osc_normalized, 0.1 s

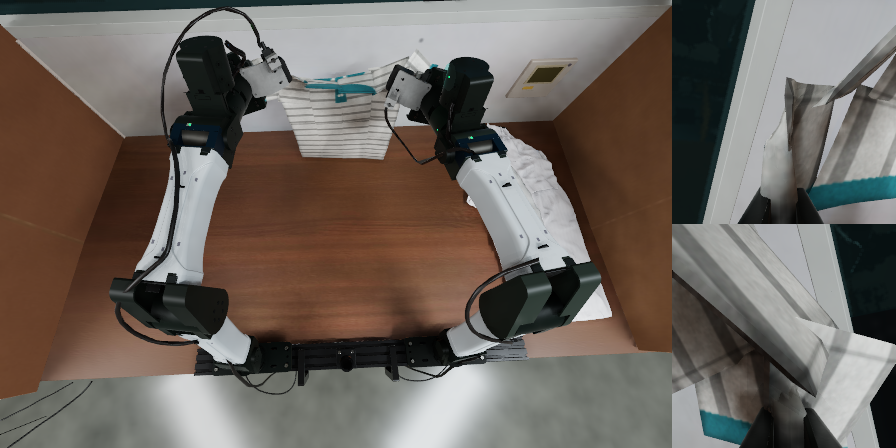R 558 -172 381, 96 10 -25, 27 -31 91, 12. L 567 188 413, 96 -7 -29, -29 -32 -90, 11. Camera 62 26 804, 37 -1 -93, -4 -100 -1

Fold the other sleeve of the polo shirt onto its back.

[-0.067, -0.003, -0.049, -0.004, 0.034, 0.017, 1.00, -0.071, -0.002, -0.051, -0.002, 0.031, -0.017, 1.00]
